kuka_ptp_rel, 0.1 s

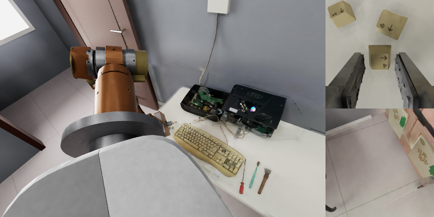R joints 116 -87 -68 -79 11 53 -8, 698 -444 173, 67 -1 -74, 0 -100 2, 84. L joints 97 46 -31 -82 28 38 -93, 278 681 20, 35 20 -91, -20 -94 -29, 21. Base. Head 65 56. Camera 133 54 952, 15 65 -74, 89 -41 -18

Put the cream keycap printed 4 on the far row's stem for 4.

L: GRIP(10.8)
